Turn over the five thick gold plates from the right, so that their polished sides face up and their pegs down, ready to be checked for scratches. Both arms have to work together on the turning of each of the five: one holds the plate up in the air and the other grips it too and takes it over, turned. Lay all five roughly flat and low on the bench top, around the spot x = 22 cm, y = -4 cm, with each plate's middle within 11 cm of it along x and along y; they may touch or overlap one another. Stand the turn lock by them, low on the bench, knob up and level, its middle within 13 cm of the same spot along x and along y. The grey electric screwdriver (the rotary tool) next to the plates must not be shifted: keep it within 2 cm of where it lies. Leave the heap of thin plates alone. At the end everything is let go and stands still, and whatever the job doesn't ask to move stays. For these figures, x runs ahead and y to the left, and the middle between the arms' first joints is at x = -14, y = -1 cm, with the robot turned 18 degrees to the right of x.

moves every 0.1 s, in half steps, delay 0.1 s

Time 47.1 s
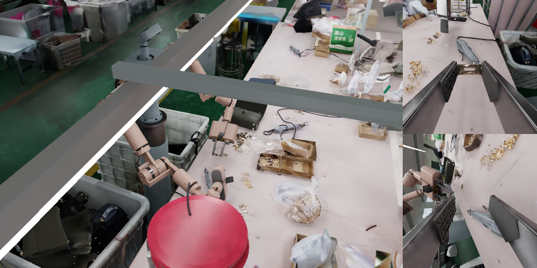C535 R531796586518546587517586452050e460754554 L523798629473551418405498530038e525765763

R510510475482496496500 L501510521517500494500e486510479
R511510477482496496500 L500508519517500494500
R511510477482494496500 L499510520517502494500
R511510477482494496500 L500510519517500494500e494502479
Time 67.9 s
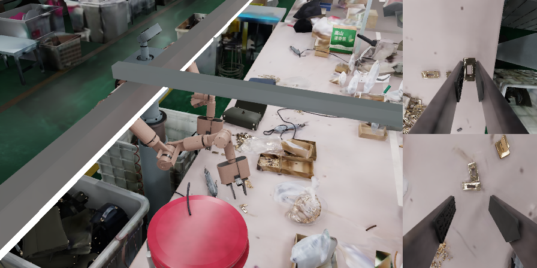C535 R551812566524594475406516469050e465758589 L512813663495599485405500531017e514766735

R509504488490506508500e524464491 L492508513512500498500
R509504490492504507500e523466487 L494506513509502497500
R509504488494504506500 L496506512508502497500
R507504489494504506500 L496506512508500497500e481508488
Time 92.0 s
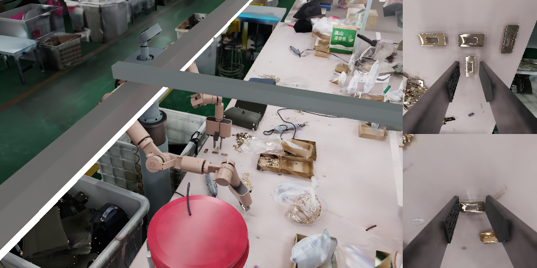C535 R556817554530594518549502413038e462743549 L527819675499600498405500531031e513767738

R491490522515506501500 L502488476486500503500
R491490522518508502500 L504488475482500504500
R490490520518506504500 L503490473481500507500
R491490522518506504500 L502490476483498506500e513502525
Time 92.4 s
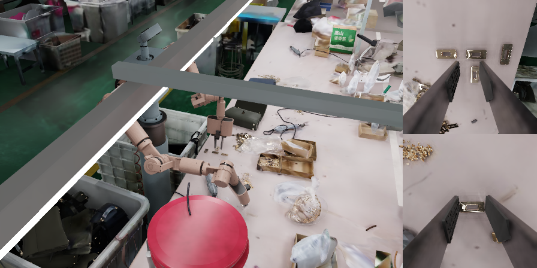C535 R554814559529592528545512412038e461744548 L527815669496599486405500530031e514767739

R491488522520508503500 L502490476482498504500e514500527
R491490522520508501500 L505492477480500505500
R491490522520508501500 L505490477481500507500
R489492523520508503500 L502490476483500506500
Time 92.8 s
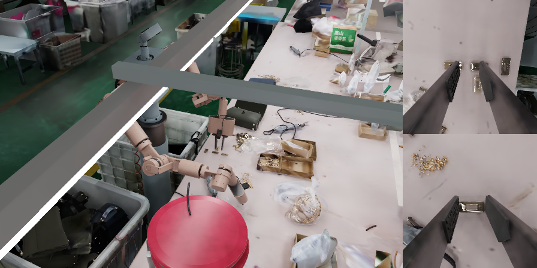C535 R552812563529587539540526412038e460745548 L528813664492596473405501530031e515769744

R491490522520508503500 L501490474480500505500
R491490522520508503500 L502490476480498505500e509504531
R491490522520508501500 L502490476481498507500e511502532
R491492522520508501500 L507492478482500504500
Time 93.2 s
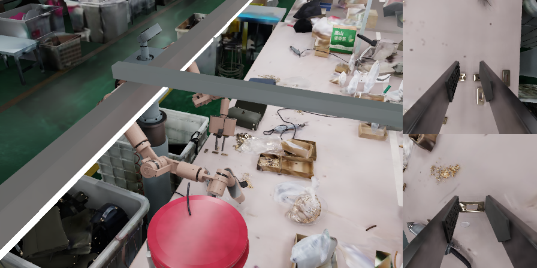C535 R551809568530581550534540415038e459747548 L528811658488590459404500529031e515770748

R488492521520506503500 L505492477482498504500
R489490523520506503500 L502490476481498507500
R491490522520508503500 L502490476481500507500
R491490522518508504500 L502490476481500507500e499506522
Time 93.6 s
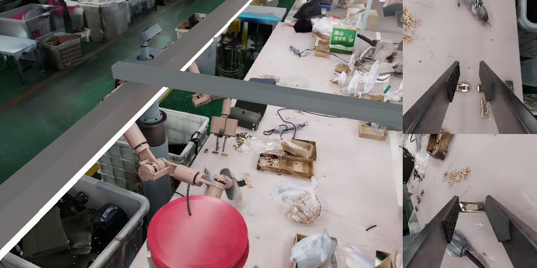C535 R549807573532574560529553420038e457750548 L529808652485583447404501529031e514772752

R491490522518508502500 L502490476481498507500e499506522
R491490522520508501500 L505492477483498506500
R488492521520508503500 L504492475483500506500
R489492523520506503500 L504490475480500505500
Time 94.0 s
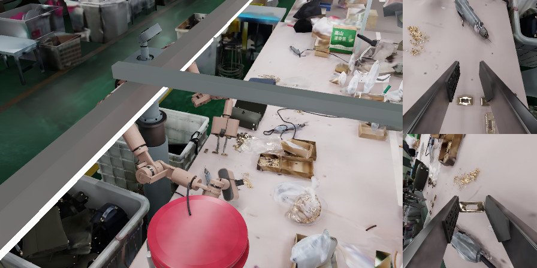C535 R547805578534565568523564427038e454754549 L529806647482574436404501529031e513774756

R491490522520506501500 L502490476481498507500
R491490522520508501500 L500490477481498507500
R489492523520508503500 L502490476481498507500
R489492523520508503500 L504490475483498506500
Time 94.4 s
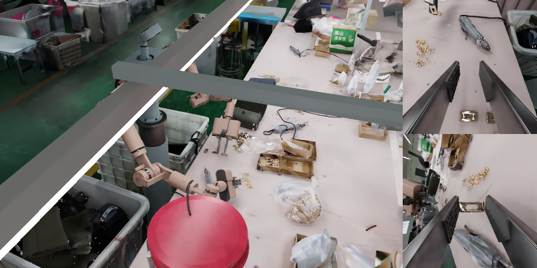C535 R545803582537557574519573435038e452758550 L530804642480565427404502528031e510776757

R491490522520508501500 L502490476483500506500e496504508
R489490523520506501500 L501490474481500507500e496504508
R489490523520506503500 L504490475481498507500
R492490524520508503500 L504488475481498507500
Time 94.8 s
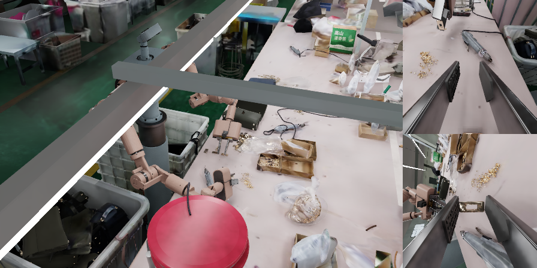C535 R543800587540545580513584447038e448764553 L530801636477552418404502528031e508777758

R492490524520508503500 L502488476481500507500
R489490523520506503500 L502488476481500507500
R490490520520506501500 L502486476481498507500
R491488522520508501500 L502486476482498509500
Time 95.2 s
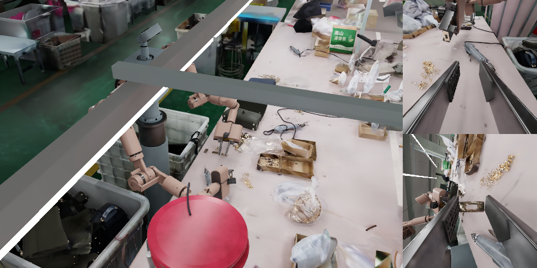C535 R542798591544533583509591459038e444769556 L531798631475539411404502527031e506779757

R491486522520508503500 L502486476482500509500e501498497
R491486522520508503500 L502484476481498507500e503496497
R491486522520508503500 L503484478483498506500
R491486522520508503500 L503486478483500506500
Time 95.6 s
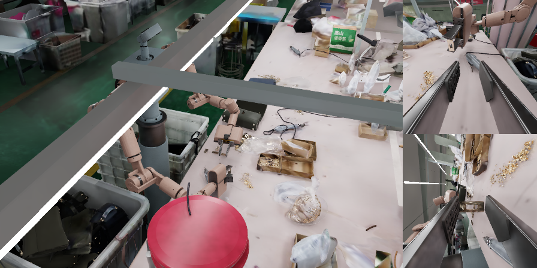C535 R540794596548522585505596473038e440774561 L531795626475525406404501527031e505779755

R490486520522508501500 L503484478481500507500
R490486520522508501500 L503482478480498509500
R491486522520508503500 L502482476482498509500
R491486522520506503500e486520545 L502482476484500508500e512488481
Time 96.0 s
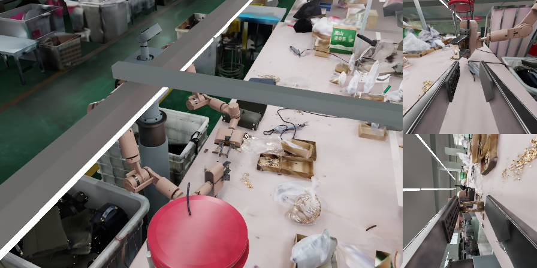C535 R538791601553509585502599488038e436779568 L532793622475510404403501526031e504778751

R489486523516506503500e488518543 L502482476487500505500e519484487
R491484522513506502500 L505484477491500503500
R491486522506502500500 L503482478492500503500
R491486522504500501500 L502480476
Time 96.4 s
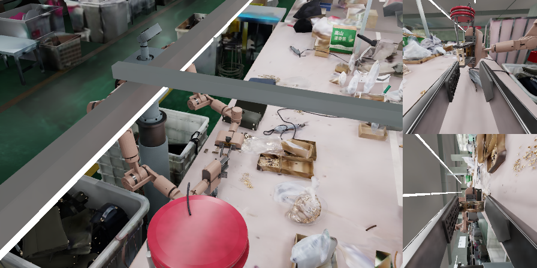C535 R536788605556501583500600499038e432783576 L532789617474501403403500526031e506776747

R491486522 L503482478
R491486522 L503484478e521484494
R494492513 L502492487e520488501
R497498503 L501498496
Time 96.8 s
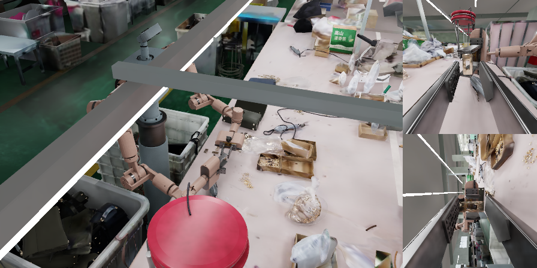C535 R534785609556500583500600500038e430784579 L532785612474499403403500526031e508773744

hold
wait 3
R501500502 L499500498
R501500504 L499500496
R501500504 L499498496
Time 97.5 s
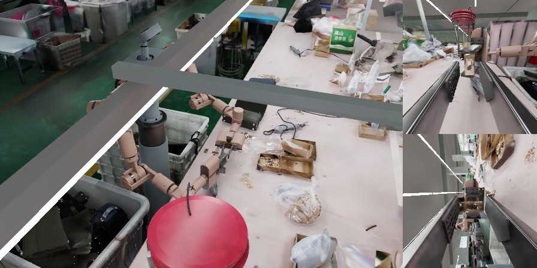C535 R534785610556500583500600500038e430785580 L533785612474499403403500526031e509773744

R502500506 L499498496
R502502506 L499500496e515492507
R502500506 L498500494e518492508
R501500504
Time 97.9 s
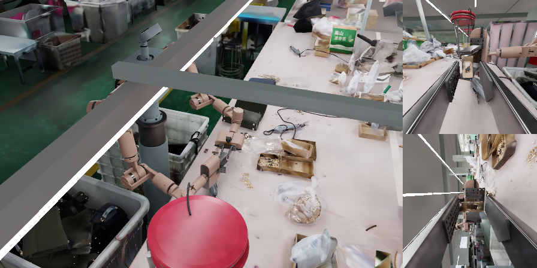C535 R535784610556499583500600501038e430785580 L532785611474499403403500526031e510772744

hold
hold
hold
hold
L500500500500500500480
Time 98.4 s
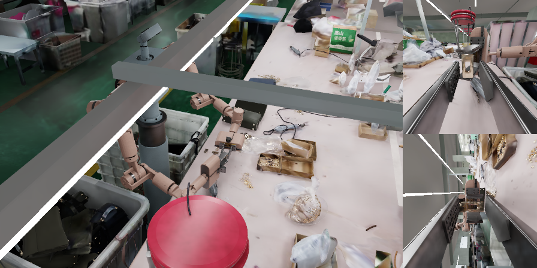C535 R535784610556499583500600501038e430785580 L532785610474499403403500526031e511772744

L500500500500500500480
L502500499500500500492
L500500500500500500494
L500500500500500500495
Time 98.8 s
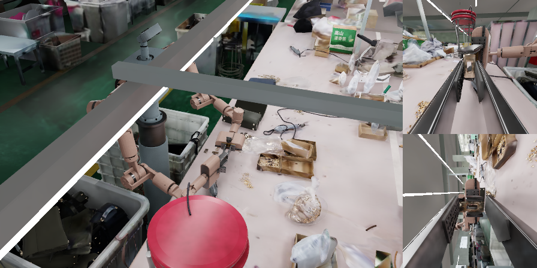C535 R535784611556499583500600501038e430785580 L533785610475499403403500525017e511772744

L500500500500500500495
L500500500500500500504
hold
hold
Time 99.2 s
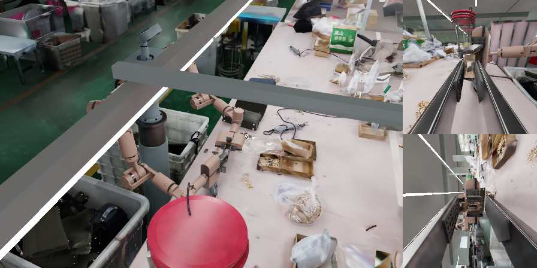C535 R535784611556499583500600501038e430785580 L533785610475499403403500525017e511772744

hold
R500500500500500500514
R500500500500500500511
hold
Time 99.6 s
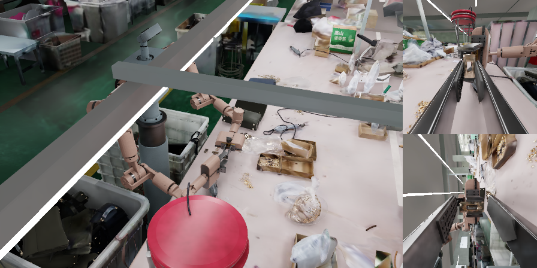C535 R535784611556499583500600501048e430785580 L533785610475499403403500525017e511772745

hold
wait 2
R499502490 L503500509
R496502478 L505500520
R499504473496502501500 L504506524503500501500
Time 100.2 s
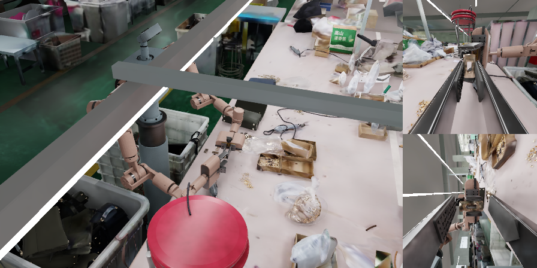C535 R535784611556499583500600501049e430785580 L533785611475500403403500525017e511772745

R501508472494502502500 L504512524506500500500
R503510473491502505500 L502512523509500497500
R505508473490504508500 L502512523511500496500
R505510473488504508500 L502514525513500495500e530490542
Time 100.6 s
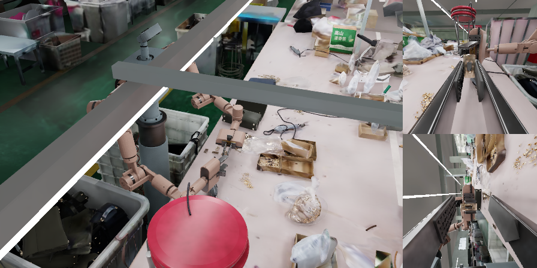C535 R535786605557503582497600498049e430784577 L534786616474503403403499526017e512773750

R505512473484504510500 L504514524517500494500e534484543
R505510473484504510500 L502516525518502491500
R504510475484504510500 L504514524516502492500
R504510475485504512500 L504514524517500494500
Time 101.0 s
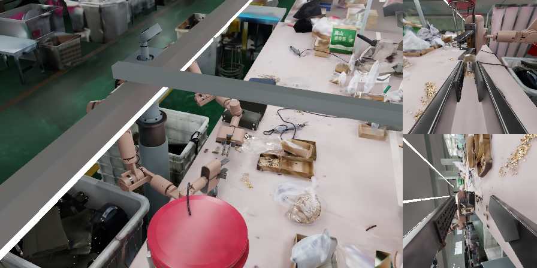C535 R536789599559517579489599487049e429783572 L534790621474517405403499526017e518771760

R505510473484506510500 L504514522518500491500
R505510473484506510500 L504514524518502491500
R504512475485504512500 L504512524518502491500
R505510473484504510500 L504512524518502491500
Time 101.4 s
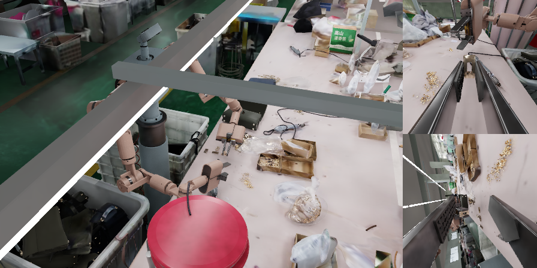C535 R536791594560529575481596478049e429782568 L534793625474529408404499526017e524766765

R505508473484504510500 L504512522516502492500
R505510473483504510500 L504512524517500494500e506494506
R505510473483504510500 L504512524517500494500e498502501
R505510473484504510500 L503510520516502492500
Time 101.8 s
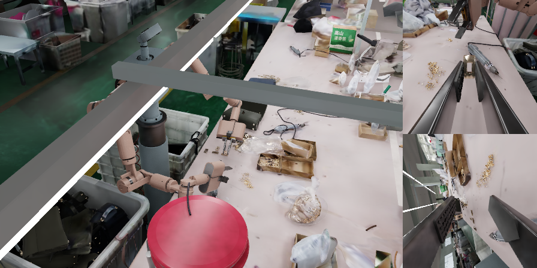C535 R538794588559544568471590467049e431780563 L535796631476544413404500526017e529761768

R506510475484504510500 L501512521517502494500
R506508475484504510500 L504510522517502494500
R505508473484504510500 L506510523519502493500e496504489
R505510473485504512500 L504510522519500493500e488512483
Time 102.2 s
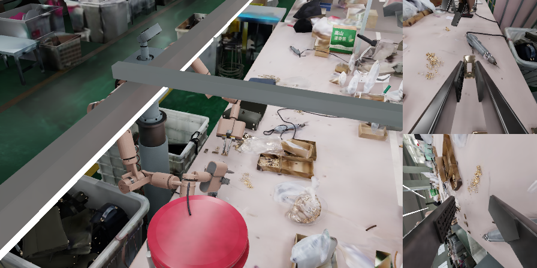C535 R539796583558554561464584460049e433778560 L535798635477554419404499527017e531759768

R503510473485504512500 L502508518515500495500
R505508473484504510500 L501512521517502494500
R505508473484504510500 L504510522517500494500
R505508473484504510500 L504508522517502494500e493504481
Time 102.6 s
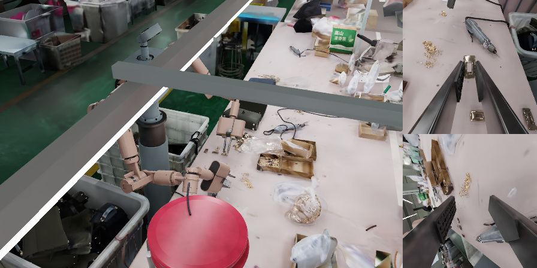C535 R540798577554565553455576452049e436774556 L536801640479565427404499528017e531759766

R505508473484504510500 L502512523517502494500e489510474
R506508475485504512500e523484498 L500510519517500494500
R506510475485504512500e523484500 L501510521517500494500
R506508475484506510500 L501510521517502494500
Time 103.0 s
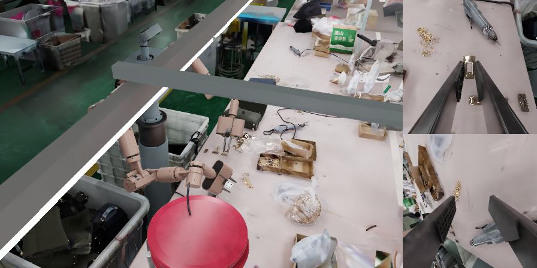C535 R540800571550575542448565445049e440771554 L536804645481575437404500528017e531759762

R504508475484506510500 L503510520517502494500e492502473
R506508475486504509500 L504510522518502496500e487508469
R505508473487504511500 L500508519516500497500
R505508473485504512500 L500510519517500494500
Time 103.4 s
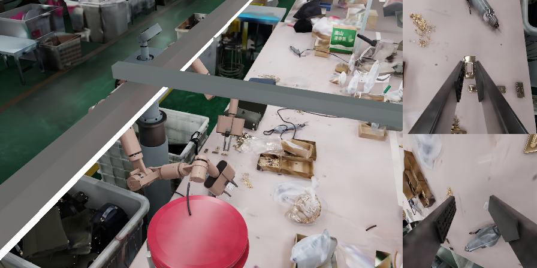C535 R541803565545584531440554441049e444767553 L537806650484584448404500529017e531757757

R506508475484504510500 L503510520517502494500
R506508475484504510500 L503510520518502496500e489502468
R504508475485504512500 L504510522518500496500e483508464
R506506475485504512500 L498508518518500496500
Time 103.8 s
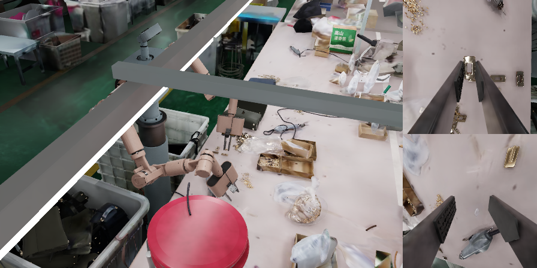C535 R542805559538590520434541437049e449762553 L538808655488591460405500530017e531755752

R506506475485504512500 L499510520517500494500
R506508475484504510500 L503510520517502494500
R506508475484504510500 L504512522518502496500e487502471
R506508475487504511500 L504510522518500496500e482506468
